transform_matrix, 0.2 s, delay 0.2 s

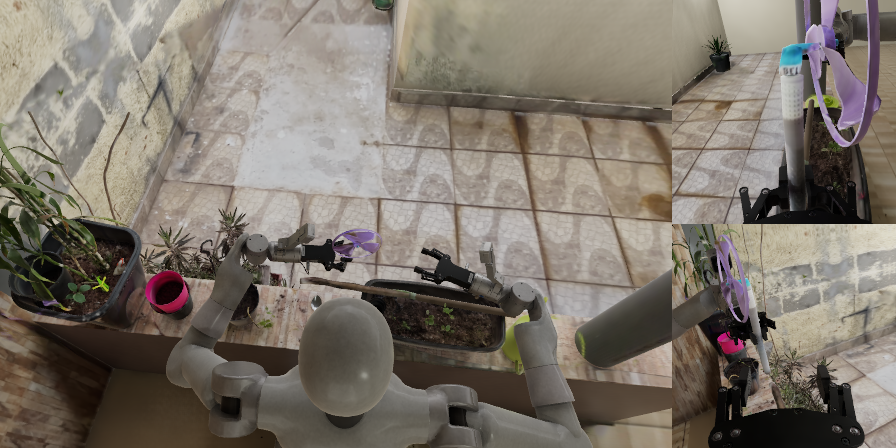R 403 -191 458, 34 94 1, 93 -34 -14, 62. L 422 18 412, 12 -98 -17, -99 -12 -4, 14. Camera -141 23 1454, 54 3 -84, 9 -100 2
right matrix: 0.133 0.929 0.345 0.403 -0.057 -0.340 0.939 -0.191 0.990 -0.144 0.008 0.458; gripper: 0.062
left matrix: -0.018 -0.993 0.121 0.422 -0.173 -0.116 -0.978 0.018 0.985 -0.039 -0.170 0.412; gripper: 0.014

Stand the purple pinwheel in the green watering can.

right matrix: 0.107 0.974 0.201 0.396 -0.079 -0.193 0.978 -0.171 0.991 -0.120 0.057 0.479; gripper: 0.057
left matrix: -0.023 -1.000 -0.005 0.417 -0.228 0.010 -0.974 0.003 0.973 -0.022 -0.228 0.388; gripper: 0.000
